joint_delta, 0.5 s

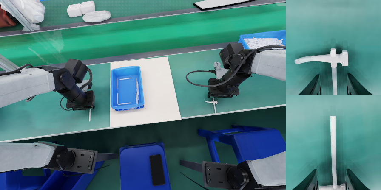R joints 7 104 64 -49 0 7, 309 -273 20, 1 0 -100, -1 -100 0, 33. L joints -7 88 44 -48 0 -19, 218 282 13, -3 0 -100, 21 -98 -1, 32. Camera 49 -4 556, 41 8 -91, 9 -100 -5

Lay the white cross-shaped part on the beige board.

R498518486517500492499 L504512495518501494468
